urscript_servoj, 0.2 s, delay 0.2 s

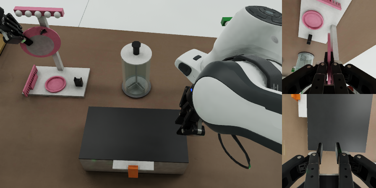R joints 18 -18 19 -137 23 125 -71, 347 -81 182, -5 25 -97, 100 9 -3, 28. L joints 2 6 4 -112 -34 121 -87, 618 424 187, 20 -45 -87, 91 41 0, 6. Camera 36 4 733, 59 4 -81, 9 -100 1
servoj([0.3110, -0.3170, 0.3230, -2.3987, 0.4070, 2.1839, -1.2360]) # right
rq_move(172) # right
servoj([0.0428, 0.1028, 0.0654, -1.9500, -0.6005, 2.1082, -1.5103]) # left
rq_move(238) # left

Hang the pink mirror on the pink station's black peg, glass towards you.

servoj([0.3322, -0.2972, 0.4676, -2.3340, 0.2871, 2.1480, -0.9756]) # right
rq_move(174) # right
servoj([0.0431, 0.1008, 0.0653, -1.9532, -0.6068, 2.1101, -1.5074]) # left
rq_move(255) # left
